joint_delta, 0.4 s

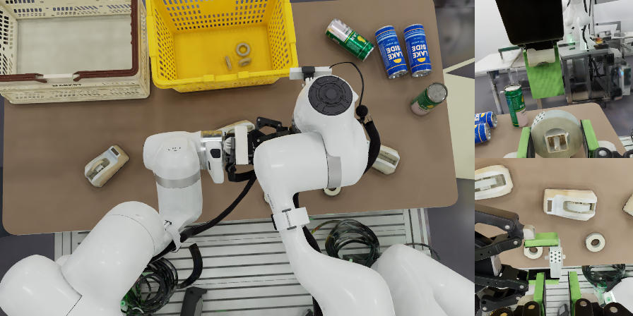R joints -35 -49 51 -126 36 90 5, 336 -152 275, 0 0 -100, 0 -100 0, 24. L joints -122 14 79 -138 -131 106 145, 336 -144 216, 0 -100 0, -100 0 0, 44. Camera 112 1 1420, 17 0 -99, -6 -100 -1

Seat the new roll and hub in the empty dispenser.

R501499507491504509509499 L500500500500500500500460
